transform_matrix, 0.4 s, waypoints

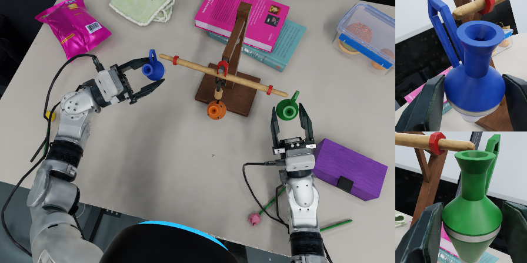R 367 -116 191, 77 42 47, 34 -90 26, 42. L 390 161 188, 62 -77 14, -68 -61 -40, 42. Camera 88 -9 693, 36 9 -93, 25 -97 0
right matrix: -0.539 0.338 0.771 0.367 0.041 -0.904 0.425 -0.116 0.841 0.261 0.474 0.191; gripper: 0.042
left matrix: -0.392 -0.682 0.618 0.390 -0.151 -0.615 -0.774 0.161 0.907 -0.397 0.138 0.188; gripper: 0.042

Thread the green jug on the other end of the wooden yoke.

right matrix: -0.552 0.342 0.760 0.365 0.028 -0.904 0.427 -0.114 0.834 0.257 0.489 0.196; gripper: 0.028
left matrix: -0.401 -0.679 0.615 0.392 -0.153 -0.612 -0.776 0.161 0.903 -0.405 0.141 0.193; gripper: 0.028
